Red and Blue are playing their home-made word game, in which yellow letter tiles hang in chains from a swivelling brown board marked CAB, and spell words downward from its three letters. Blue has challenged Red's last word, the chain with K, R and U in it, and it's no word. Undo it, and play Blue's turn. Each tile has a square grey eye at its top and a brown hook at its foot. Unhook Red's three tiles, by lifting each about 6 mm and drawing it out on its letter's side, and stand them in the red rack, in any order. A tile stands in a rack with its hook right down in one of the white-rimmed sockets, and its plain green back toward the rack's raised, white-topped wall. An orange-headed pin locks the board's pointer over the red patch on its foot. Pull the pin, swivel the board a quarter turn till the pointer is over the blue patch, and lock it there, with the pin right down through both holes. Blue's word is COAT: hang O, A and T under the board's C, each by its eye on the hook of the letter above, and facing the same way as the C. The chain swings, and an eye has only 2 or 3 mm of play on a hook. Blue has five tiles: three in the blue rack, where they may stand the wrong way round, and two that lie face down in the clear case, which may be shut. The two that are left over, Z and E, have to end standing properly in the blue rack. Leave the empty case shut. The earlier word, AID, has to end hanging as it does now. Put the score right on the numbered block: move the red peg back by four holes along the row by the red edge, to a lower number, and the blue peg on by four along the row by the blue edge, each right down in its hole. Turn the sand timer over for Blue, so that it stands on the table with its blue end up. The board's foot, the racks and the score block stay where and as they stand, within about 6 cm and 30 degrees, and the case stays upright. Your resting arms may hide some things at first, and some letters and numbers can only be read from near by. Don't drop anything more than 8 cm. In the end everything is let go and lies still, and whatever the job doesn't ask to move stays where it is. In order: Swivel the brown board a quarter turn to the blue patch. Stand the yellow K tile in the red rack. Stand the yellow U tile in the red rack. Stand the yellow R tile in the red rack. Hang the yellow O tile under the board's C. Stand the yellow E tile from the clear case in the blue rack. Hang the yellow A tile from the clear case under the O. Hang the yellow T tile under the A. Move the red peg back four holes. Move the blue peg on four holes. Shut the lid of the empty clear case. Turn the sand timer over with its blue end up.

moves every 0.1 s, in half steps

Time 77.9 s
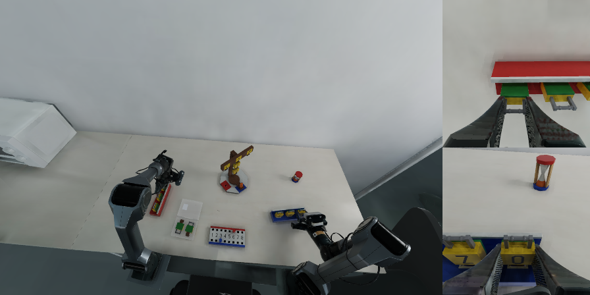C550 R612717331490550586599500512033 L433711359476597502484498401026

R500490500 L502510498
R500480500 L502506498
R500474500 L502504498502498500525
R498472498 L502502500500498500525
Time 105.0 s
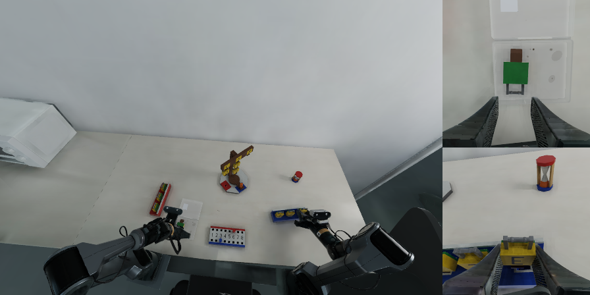C550 R612714331480551584598516513033 L460716303506597522598499480040

R514504505501502494490
R510506503501500490490
R504510502500500482490
R498512500502500478490
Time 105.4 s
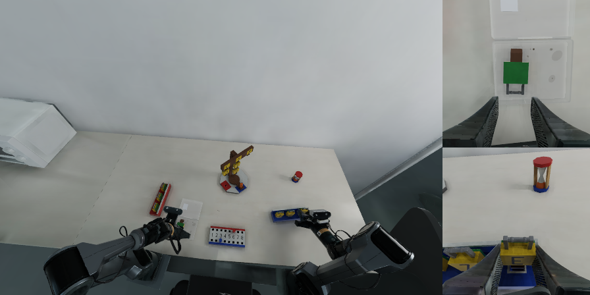C550 R613715332484551584599510513033 L460716303505597522598499480040

R498508500502502482490
R500502500501502490490
R502496504
R502494504
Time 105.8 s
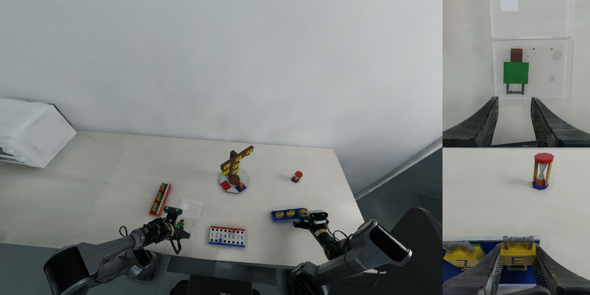C550 R613716331487553584599504513033 L460716303505597522598499480040

R500494504
R500494504
R500494504
R500494502
R500494502
R502496502
R500496502
R500496502
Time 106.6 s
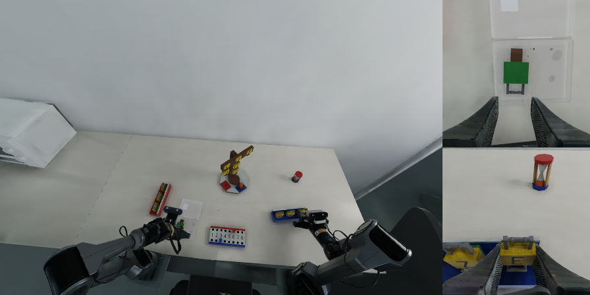C550 R613716331487552584599504512033 L460716303505597522598499480040

hold
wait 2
L502510502494502503500
L504522502488502503500
L507522505490502501500
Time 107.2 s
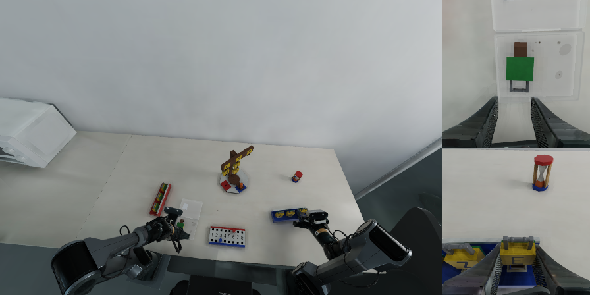C550 R613716332487552584599504512033 L458719301501599516598502479040

L515514511
L515510515
L515508515504500496500
L511510513
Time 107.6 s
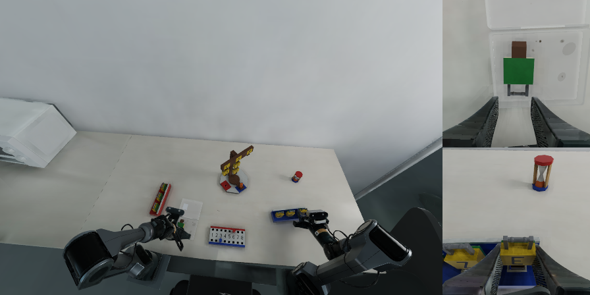C550 R613716332487552584599504512033 L459721302501599514598502479040

L511510511
L509512511
L507514509
L507516509
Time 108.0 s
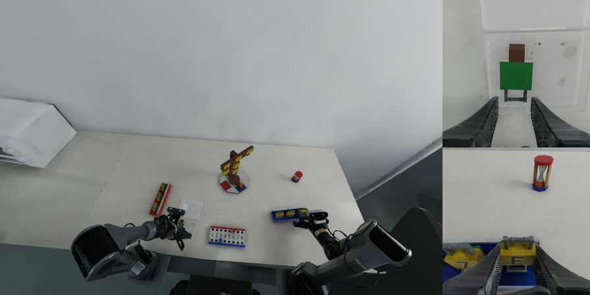C550 R613716332487552584599504512033 L460724302502599514598501479040

L505516510
L505510510
L505504508
L503500506
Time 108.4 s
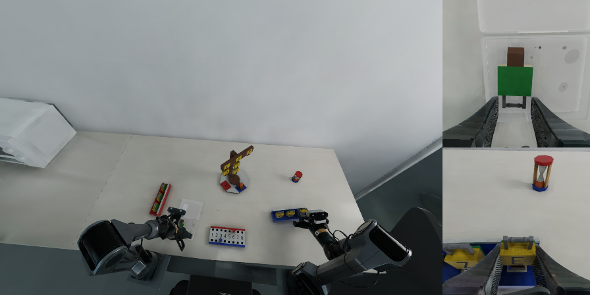C550 R613716332487552584599504512033 L460725303502599514598501479040

L502500504
L502500504
L502500504
L502498504
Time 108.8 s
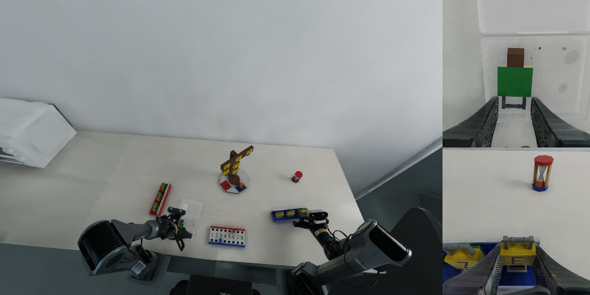C550 R613716332487552584599504512033 L460725303502599515598501479040

L502498504
hold
hold
L502500502502500498477
L502500502502500498477
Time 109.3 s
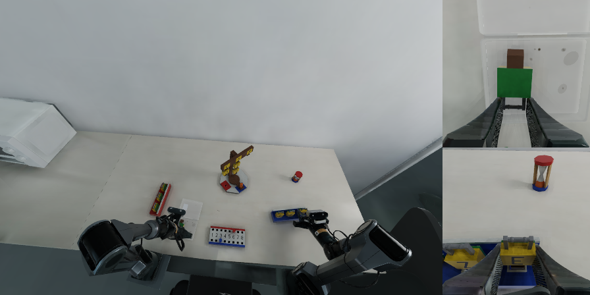C550 R613716332487552584599504512033 L460725303503599515598500479027

L502500500500500500488
L500500500500500500492
L500500500500500500492
L500500500500500500492
R500506500502500498490 L500488498
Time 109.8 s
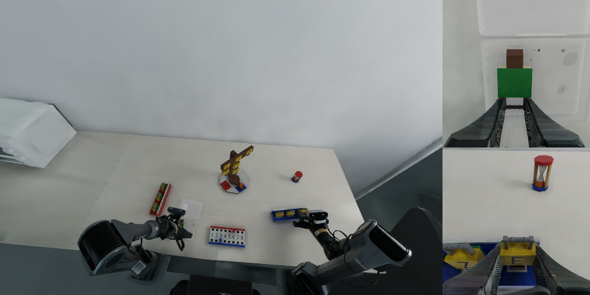C550 R613716332487552585599504512033 L461725304503599516598500479025

R498512498502500496490 L498476498498500502490
R498516498501500494490 L498456498
R498522496499500492490 L500444500
R498518496 L524424498495484486490
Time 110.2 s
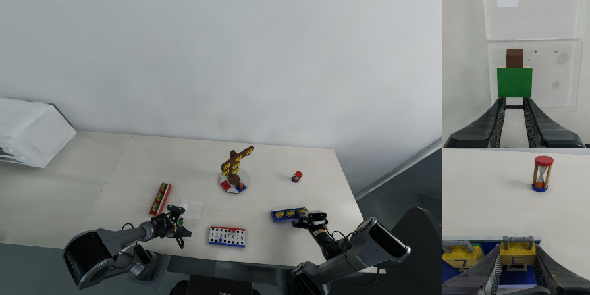C550 R612717332489551585599500512033 L461719304503599516598500479025

R498514496 L548408494490468475490
R498510498498500500514 L577402485482454459490
R498508498498500500514 L596404479477448450490
R498500496498500500510 L608404476473444444490
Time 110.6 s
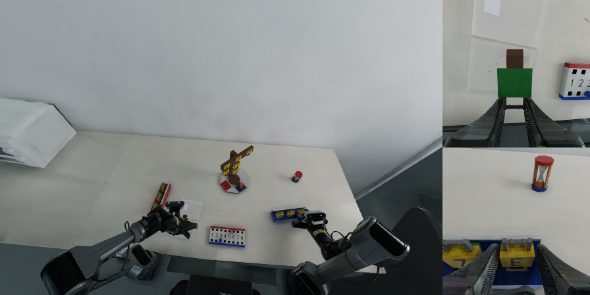C550 R612717332490550586599499512045 L472704303520597511598480503025

R498492496 L614400475472446440490
R498484496 L614392475470448437490
R500480496 L614386475468452435490
R497474488 L612374476466458433490
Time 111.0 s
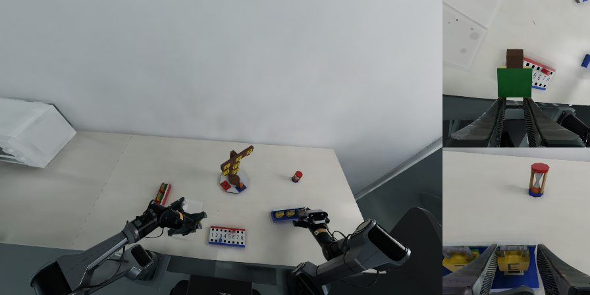C550 R613713332492549586599498511046 L490688301548587507580453536025

R496468482 L610366476467460431490
R494456476 L604362478469464431490
R495450472496498502500 L599364481469466431490
R456440464504486500512 L586382492474470440490
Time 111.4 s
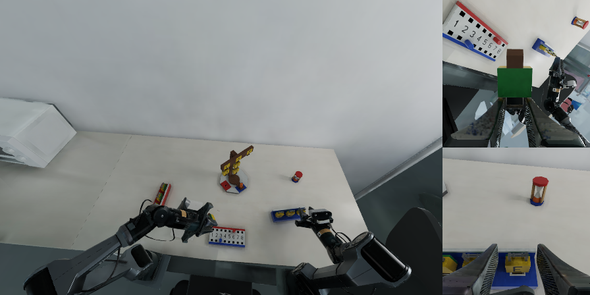C550 R612704330490548587599498513049 L506669298574567507551438560025

R422430457511474493512 L576400499479474448490
R378434459519460488506 L556428501485480463490
R354440467527452485500 L542448502489486473490
R343446472531446485500 L526468502494492482490
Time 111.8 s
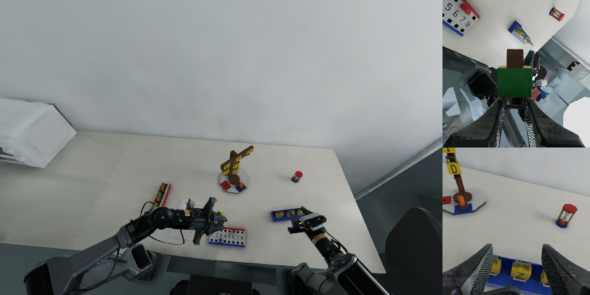C550 R592693324474539588594489533057 L514660298584553511531435570025

R343444476534442481500 L516478501497496490490
R345440474538436478500 L510486501
R351438474540436478500 L508490499
R357432469542436480500 L508490499
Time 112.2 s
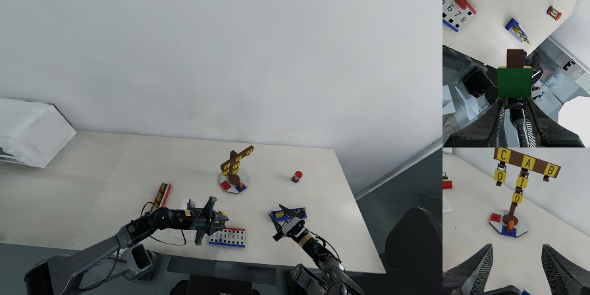C550 R565683319444525579573469561057 L515659298585552512529435571025

R362428465545438482500 L508490499
R369426456547442486500 L506490499
R375424455549446489500 L504494500
R383426451546450496500 L502496500
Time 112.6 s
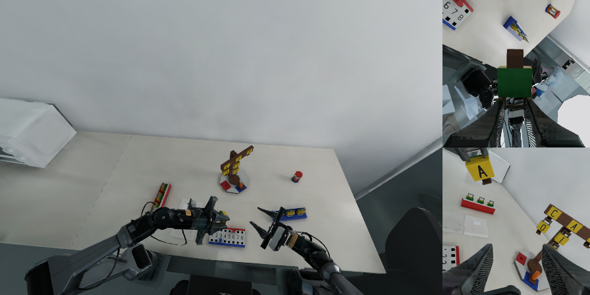C550 R541671309419511557544448573057 L515658298585551512529435570025

R387428448542454498500
R404442459532466501500
R419456467524476502500
R443476489514488501500
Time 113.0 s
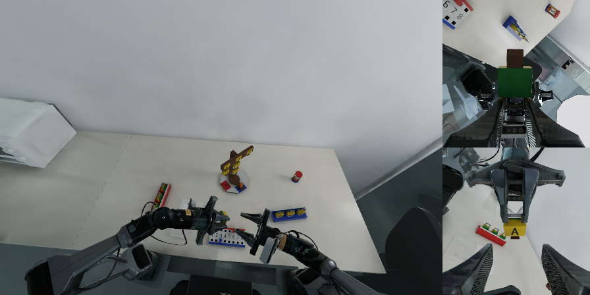C550 R524661299407500537528434569057 L515657298585551512529435570025

R460490504508496497500
R479498512
R489502515
R495504514
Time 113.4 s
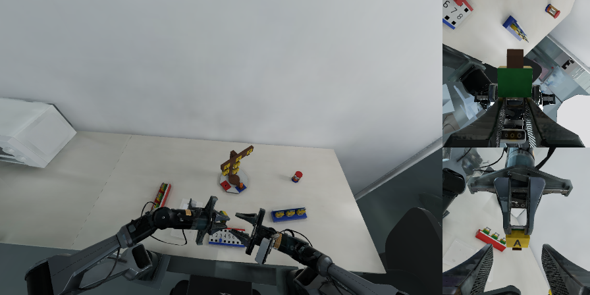C550 R521660299407499536527432568057 L515657298585551512529435570025

R497502512
R497502512
R497502512
R499502510
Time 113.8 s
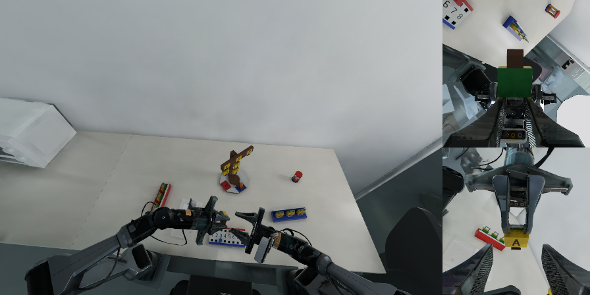C550 R521660300407500537527432568057 L515657298585551512529435570025

R499502506
hold
hold
hold
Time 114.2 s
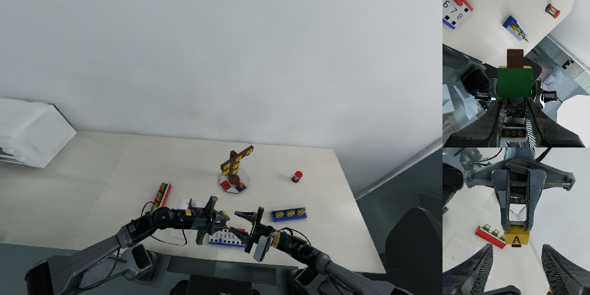C550 R521661301407501537527432569057 L515657298585551512529435570025

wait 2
R484500505498498504500
R469500511497498506500
R469494511499498506500
R477492510
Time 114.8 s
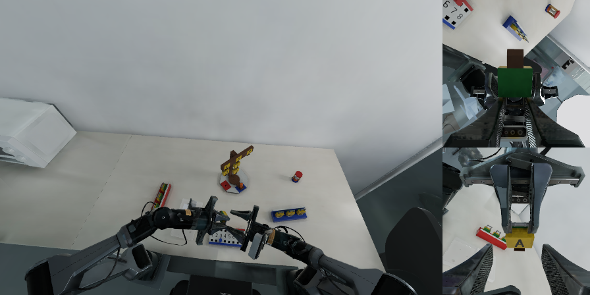C550 R517662302407502537526434570057 L515657298585551512529435570025

R482490506
R482490504
R480492506
R480492506
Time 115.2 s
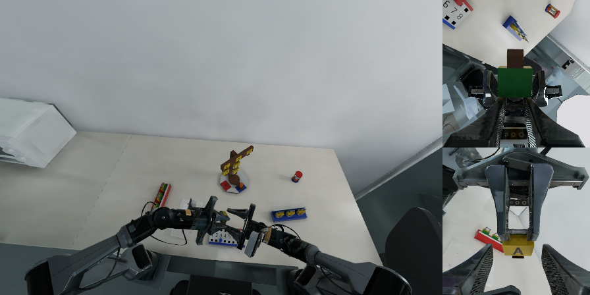C550 R513662303407501536527434570057 L515657298585551512529435570025

R481494508
R480494506
R486496505
R494496503
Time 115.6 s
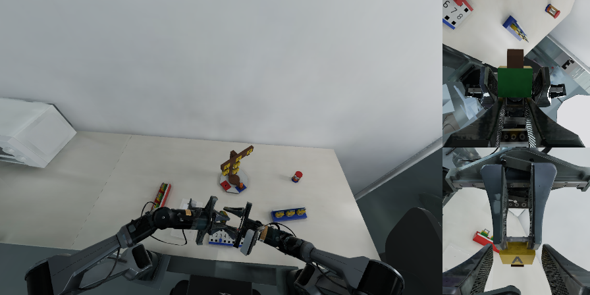C550 R511661305407500536527434570057 L515657298585551512529435570025

hold
hold
hold
R500498498500500502467
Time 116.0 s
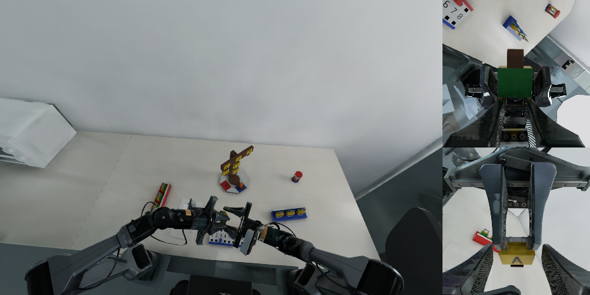C550 R511661305407500536527434570051 L515657298585551512529435570025

R500498498500500502467
R500498498500500502480
R500498500500500502492
R500498498500500502492
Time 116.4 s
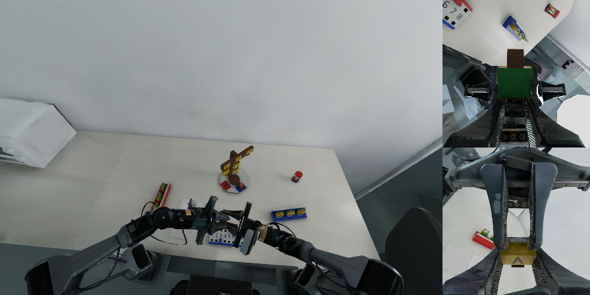C550 R510661305407500536527434570033 L515657299585550512529435570025

R500498498500500502492
L500500500500500500525
L500500500500500500525
L500500500500500500517
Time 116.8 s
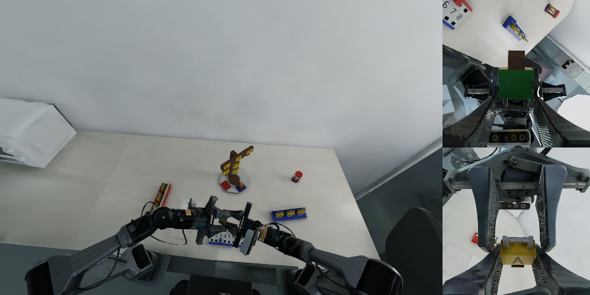C550 R510661305407499537528434570033 L515657299585550512529435570048

hold
hold
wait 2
L488494499
L478488498
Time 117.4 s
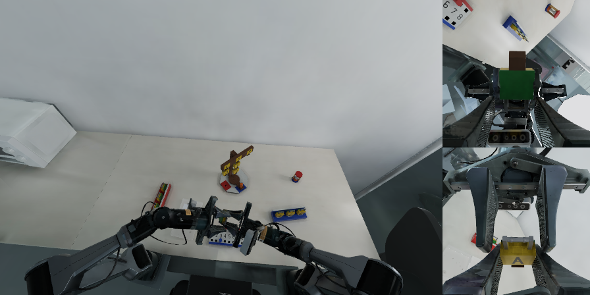C550 R510661305407499537528434570033 L515657299585551512529435570049

L459478496
L447470493
R504514518492506497490 L432486524506484499500
R507528535484512496490 L423504557510468501500
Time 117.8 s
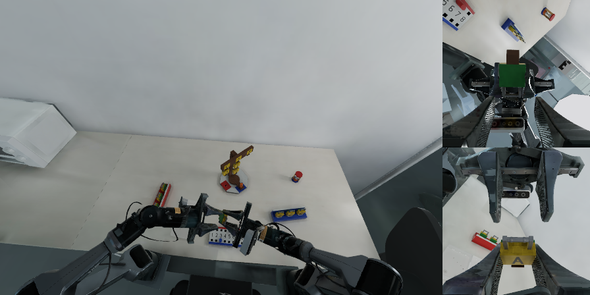C550 R510662305407500537528435571033 L507653301586549516524435572049

R517554573465526493490 L422534594518450504500
R524572604453538490490 L428558613525442510500
R528576632443548493490 L432554613527444510500
R530572646440552498490 L433538605525448510500
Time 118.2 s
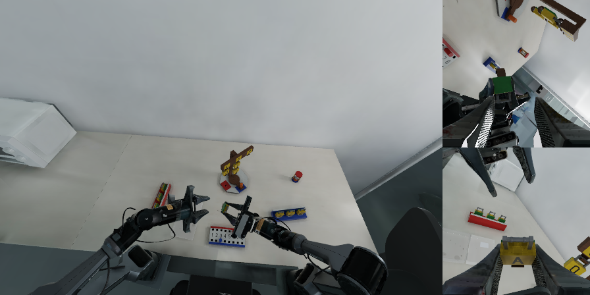C550 R513674320416517552540453579033 L496661317575549545506428569049

R532568650436554502490 L445522575519462506500
R534566649436554506490 L459512552512472503500
R535570639436554506490 L474508526506484503500
R536576629438552506490 L485506513504492502500
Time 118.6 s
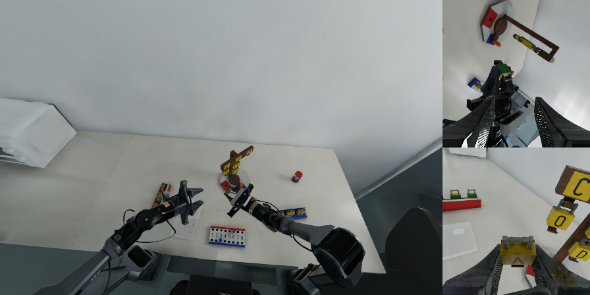C550 R518687344434537565564481575033 L491662324567546558497424565049

R524566610448542505490 L491506507
R513552597460534506490 L492506505
R499528572476522504490 L492506503
R489510551488512501490 L492504503
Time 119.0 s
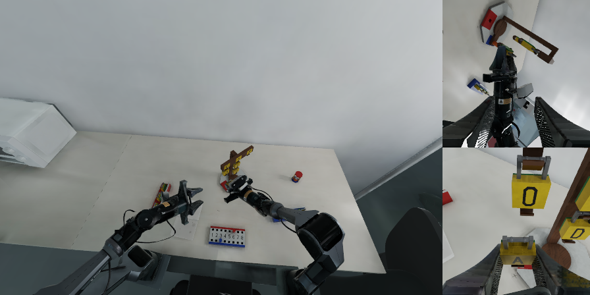C550 R520696358445550566576498565033 L490662325567546558497424564049

R491500531496506500490 L494504503
R496494518 L496502502
R499492510
R501492508
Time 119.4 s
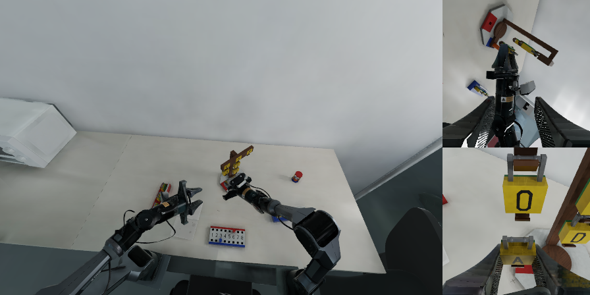C550 R519697360446552566577499564033 L490663325566546559497423564049

R501490508
R499490508
R499492506
R500496504
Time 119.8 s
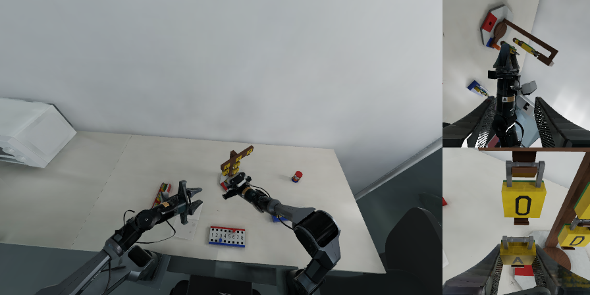C550 R519696361446551567577499564033 L490663325566546559497423564049

hold
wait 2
R499500510498502500490
R496500522496504500490
R492502523
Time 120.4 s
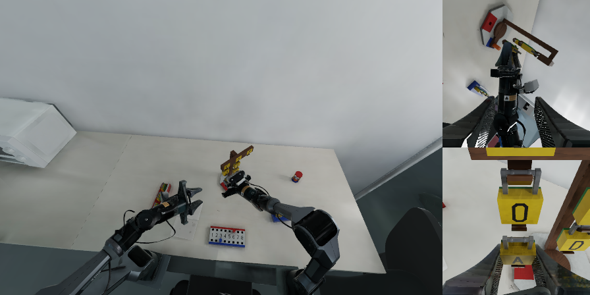C550 R518696363447551567578500562033 L490663325566546559497423564049

R492504517
R495504509
R498504502
hold
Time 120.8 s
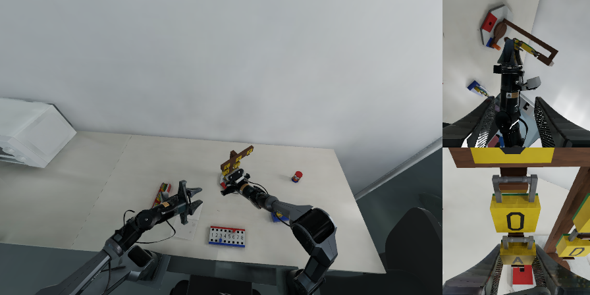C550 R517696364447552567579500562033 L490663325566546559497423564049

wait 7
R498502500
R496504498
R496502498
hold
hold
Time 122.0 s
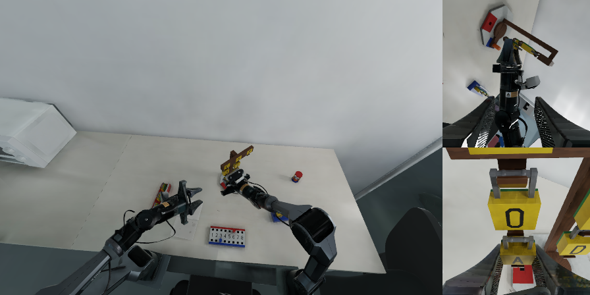C550 R517697364448553567579500561033 L490663325566546559497423564049

hold
hold
R496498500
R494496499
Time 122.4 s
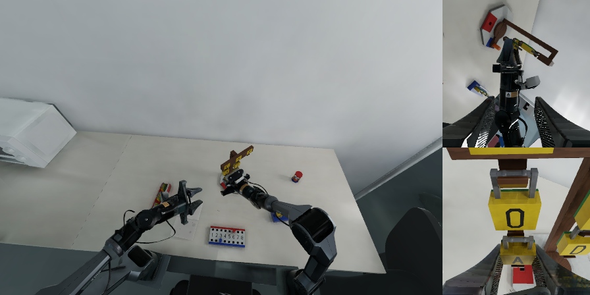C550 R517697364448553567579500561033 L490663325566546559497423564049

R494498499
hold
hold
hold
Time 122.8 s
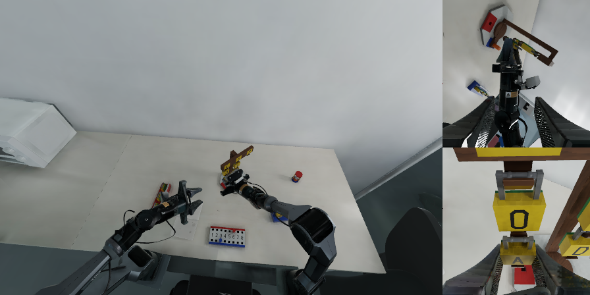C550 R517697364447552567579500562033 L490663325566546559497423564049

hold
R500498504
R503498508
R499500508
R495502507
R494504505
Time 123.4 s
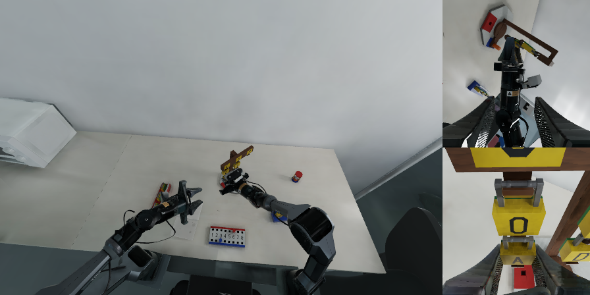C550 R516696365447552567579500562033 L490663325566546559497423564049

R495502507
R498502504
hold
hold
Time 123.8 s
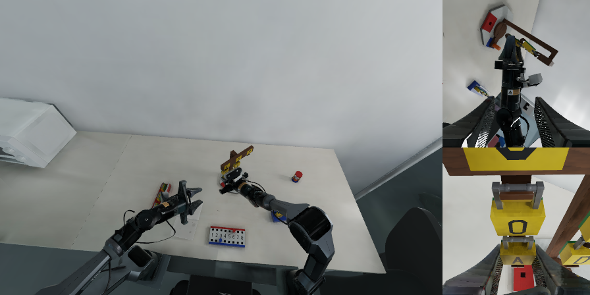C550 R515696366447552567579500562033 L490663325566546559497423564049

hold
R500502498
R498502498
R500502500
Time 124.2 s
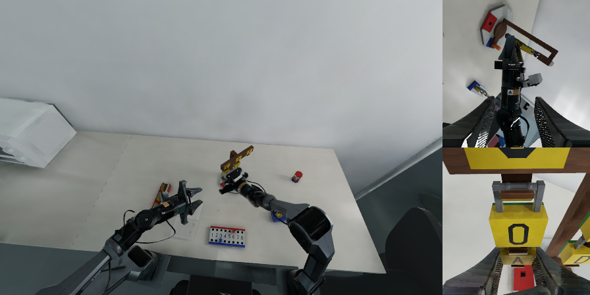C550 R515696366448552567579500562033 L490663325566546559497423564049

R504502504
R502500502
R500498500
R500500498
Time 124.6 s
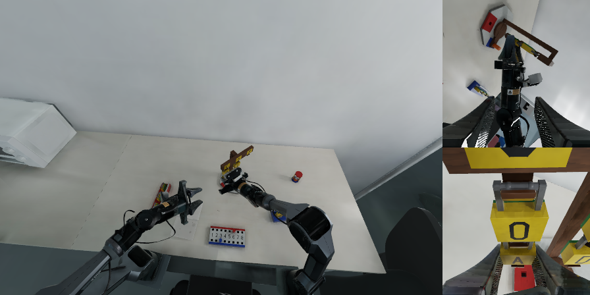C550 R515697366447552567579500562033 L490663325566546559497423564049

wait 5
R498500502
R496500504
R496504504
R498510504
R498508504
R498504504
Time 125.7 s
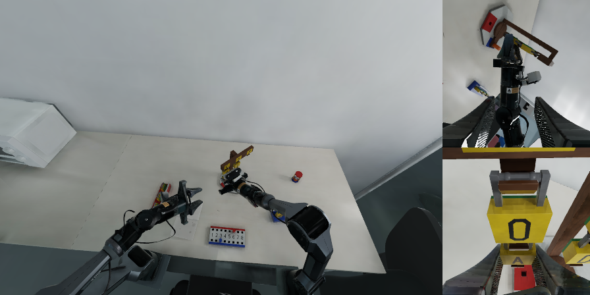C550 R515698366448553567579500562033 L490663325566546559497423564049

R498498504
R498496502
R498496504502498502525
R498496502502498502525
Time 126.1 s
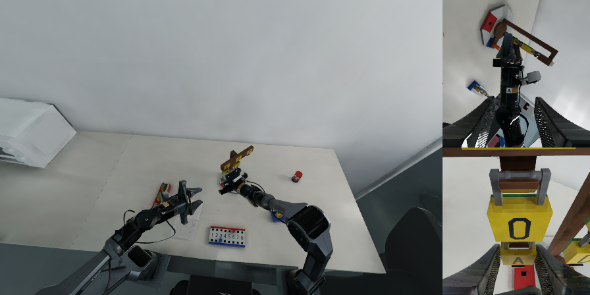C550 R515698366448553567579500562047 L490663325566546559497423564049

R498496502502500502517
hold
hold
hold
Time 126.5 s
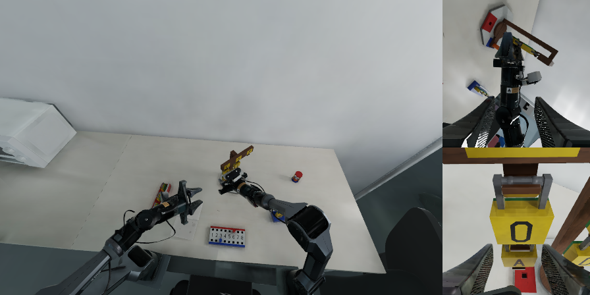C550 R515698366447552567578500562057 L490663325566546559497423564049

hold
R513486487
R526470474
R544460456
R559456442498504498500
R596472431495512490489
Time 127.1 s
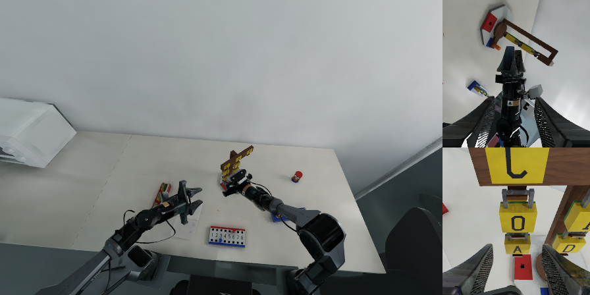C550 R521690360447551568579500562055 L490663325566546559497423564049

R626488424492518483489
R645508418490524479494
R649520414488528477500
R646530410486530481500
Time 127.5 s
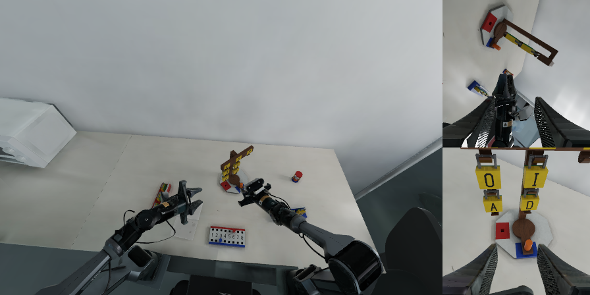C550 R542689347461557572585493551047 L490663325566546559497423564049

R646534408485530485500
R647544418487534493500
R648552426489536495500
R640562431492540501500
